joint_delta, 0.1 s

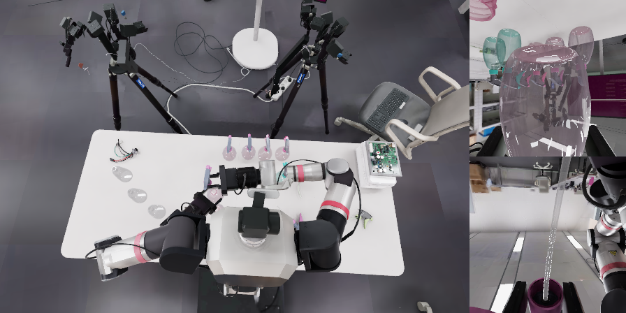R joints -80 -46 83 -117 139 14 -70, 211 168 426, -16 99 0, -99 -16 -1, 30. L joints 18 67 -43 -132 88 -26 -24, 194 163 232, 73 -54 -42, 59 81 0, 70. Camera -6 52 1386, 32 2 -95, 5 -100 0

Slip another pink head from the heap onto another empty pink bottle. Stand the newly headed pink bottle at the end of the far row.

R504501502504503505499470 L498500500500499500498460
